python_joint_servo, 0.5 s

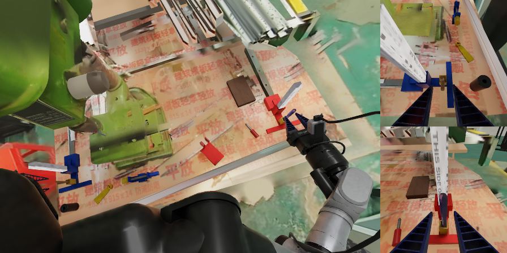R joints 25 -32 -40 -68 52 -53 -10, 217 -602 112, 94 -3 -35, -4 -100 0, 40. L joints -36 79 -64 -61 -28 -76 40, 281 343 122, -4 -77 -63, -100 6 0, 36. Camera 74 -247 843, 31 1 -95, -31 -94 -11
right.servo_j([0.445, -0.557, -0.696, -1.181, 0.906, -0.930, -0.167])
right.gripper.move(0.040)
left.servo_j([-0.623, 1.379, -1.117, -1.060, -0.493, -1.320, 0.701])
left.gripper.move(0.036)

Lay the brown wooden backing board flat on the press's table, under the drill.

right.servo_j([0.564, -0.501, -0.718, -1.316, 0.905, -0.921, -0.140])
right.gripper.move(0.080)
left.gripper.move(0.037)
